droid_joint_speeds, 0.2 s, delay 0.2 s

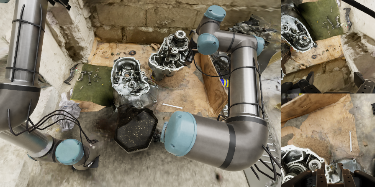R joints 69 -105 105 -91 -82 -86, 420 -308 302, 5 13 -99, -91 42 1, 31. L joints 79 -83 57 -88 -98 17, 610 311 550, 37 -21 -91, 50 87 0, 88. Camera -135 -19 986, 48 -2 -88, -7 -100 -2

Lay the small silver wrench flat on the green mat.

[0.19, -0.22, 0.83, -0.61, -0.18, 0.06, 0.65, 0.00, 0.00, 0.00, 0.00, 0.00, 0.00, 0.00]
